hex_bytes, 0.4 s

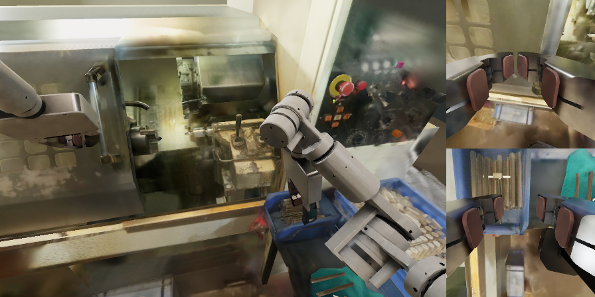R 285 634 469, 26 96 6, 18 2 -98, 64. L -409 366 512, -29 72 63, 94 7 34, 20. Base. Camera 806, 0 60 80, 100 0 0

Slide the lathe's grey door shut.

83490380D7EF7378003E88018A57F57C8804805CEC800800800
